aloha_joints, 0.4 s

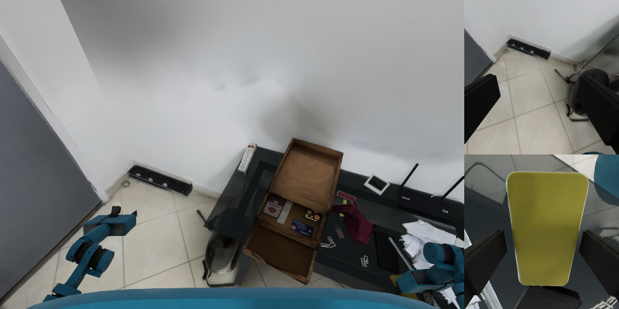R joints 103 -76 98 71 11 -86 -15, 285 -639 17, 0 -1 -100, -6 100 -1, 71. L joints -80 -89 104 -101 20 44 -23, 534 433 132, 76 4 -65, 3 -100 -2, 72. Torso joints 403. Base. Camera 61 -1 935, 71 0 -70, -1 -100 0
[-1.388, -1.549, 1.818, -1.763, 0.344, 0.772, -0.404, 1.00, 1.804, -1.334, 1.707, 1.230, 0.188, -1.500, -0.260, 0.99, 0.403, 0.000, 0.000, 0.000]

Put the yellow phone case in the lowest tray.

[-1.388, -1.549, 1.818, -1.763, 0.344, 0.772, -0.404, 1.00, 1.804, -1.334, 1.708, 1.230, 0.188, -1.500, -0.260, 0.86, 0.403, 0.000, 0.000, 0.000]
